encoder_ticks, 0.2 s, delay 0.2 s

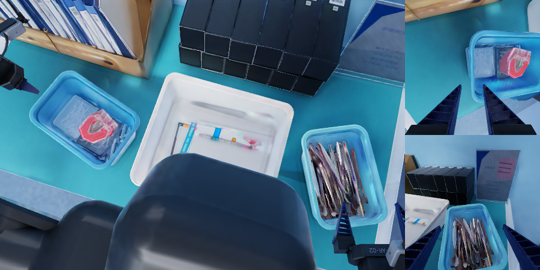R joints 63 -45 -12 -137 6 -17 -46, 247 -310 225, 93 28 -24, 28 -96 -2, 103. L joints -11 88 -15 -77 112 74 120, 312 469 156, 12 -34 -93, -29 -91 30, 39. Camera 67 -18 1032, 27 8 -96, 28 -96 0
2770,1542,1913,485,2112,1859,1527,103,1924,3055,1873,1170,3323,2887,3415,39

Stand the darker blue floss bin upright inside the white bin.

2770,1542,1913,485,2112,1859,1527,103,1869,2951,1803,1186,3232,2835,3391,38
